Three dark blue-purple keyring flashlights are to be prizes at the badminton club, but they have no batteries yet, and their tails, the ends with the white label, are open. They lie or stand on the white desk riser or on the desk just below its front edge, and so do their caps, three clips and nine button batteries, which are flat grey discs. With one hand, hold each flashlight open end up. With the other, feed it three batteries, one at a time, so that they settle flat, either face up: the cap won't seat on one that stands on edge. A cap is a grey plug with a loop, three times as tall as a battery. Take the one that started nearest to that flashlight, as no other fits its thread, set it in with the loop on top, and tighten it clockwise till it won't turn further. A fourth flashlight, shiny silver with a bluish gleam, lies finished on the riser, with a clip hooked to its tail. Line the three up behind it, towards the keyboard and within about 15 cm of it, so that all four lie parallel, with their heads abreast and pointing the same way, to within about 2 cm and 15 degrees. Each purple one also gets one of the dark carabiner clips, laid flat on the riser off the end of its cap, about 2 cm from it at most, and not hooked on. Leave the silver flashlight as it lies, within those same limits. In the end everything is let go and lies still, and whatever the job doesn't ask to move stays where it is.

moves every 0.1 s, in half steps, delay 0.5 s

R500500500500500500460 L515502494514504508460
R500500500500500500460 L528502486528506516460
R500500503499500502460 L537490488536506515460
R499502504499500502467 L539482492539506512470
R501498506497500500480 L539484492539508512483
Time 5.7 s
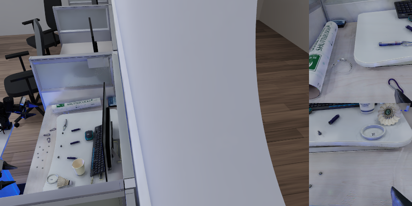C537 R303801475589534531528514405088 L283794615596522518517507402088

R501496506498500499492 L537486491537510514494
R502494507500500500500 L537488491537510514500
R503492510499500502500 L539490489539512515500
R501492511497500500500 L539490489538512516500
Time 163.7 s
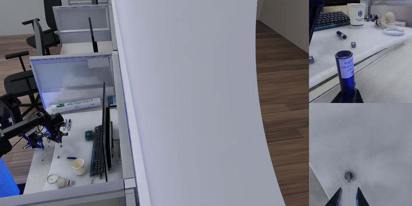C537 R344806541512599511598489486016 L318810537581506441441498419011

R495520496495504506500
R497514498
R497514498
R497512498
R500506500
R502498501
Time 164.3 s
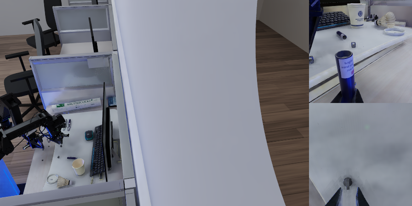C537 R345809541510599509598491485016 L318810537581506441441498419011

R502492501
R500490500
R501488498
R500488500
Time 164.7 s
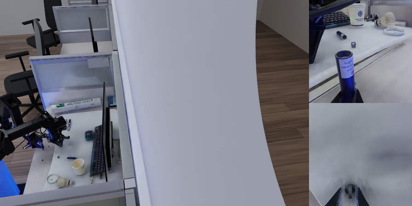C537 R344814541508599507599493485016 L318810537581506441441498419011

R498490499
R498492499
R500494500
hold
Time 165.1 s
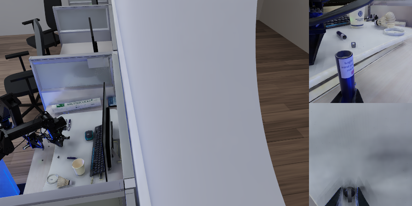C537 R344814541508599508599493485016 L318810537581506441441498419011

hold
hold
hold
R498502499500500500484
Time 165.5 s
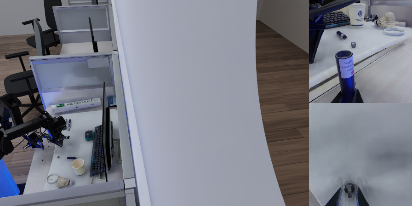C537 R344812541509599508598492484016 L318810537581506441441498419011

R500502500500500500484
hold
hold
hold
hold
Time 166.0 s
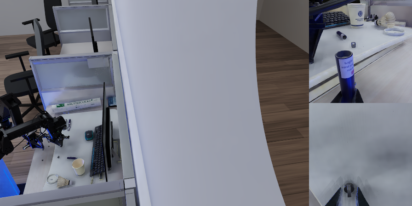C537 R344812541509599508598493484004 L318810537581506441441498419011

R500490500
R500478500
R486460495502506501498
R472450491503512502498
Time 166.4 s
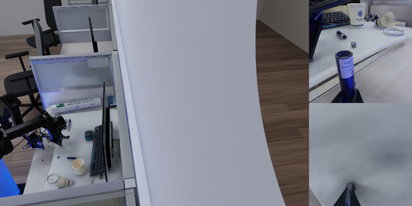C537 R344812541509599508598492484003 L318810537581506441441498419011

R440440489502520507498
R417432490500526513498
R416448491500526513498
R426470488499522512498
R446480489500518507498
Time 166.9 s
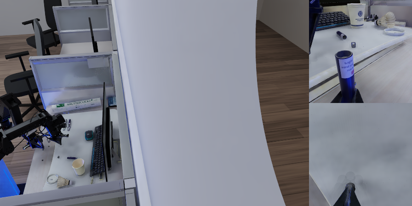C537 R343806540509599509598492480003 L318810537581506441441498419011

R468486496502512504498
R474492498503510502498
R474496498503510502498
R473494499502508501498
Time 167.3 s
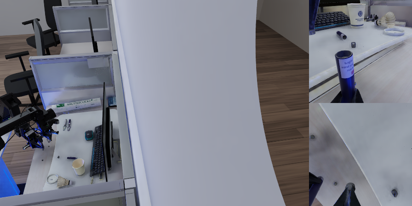C537 R328796538504600507594498466003 L318810537581506441441498419011

R477494500502506501498
R484496501
R487498500
R486498499502502501498
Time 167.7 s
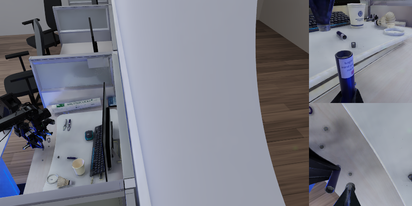C537 R322794537503600507591500459003 L318810537581506441441498419011

R483498499
R483498499502502501498
R489496501
R496496502
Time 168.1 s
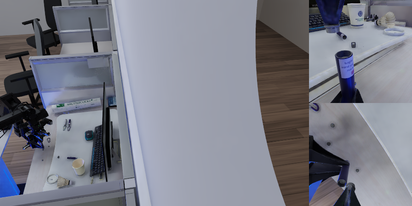C537 R319794537502600507590501457003 L318810537581506441441498419011

hold
hold
hold
hold
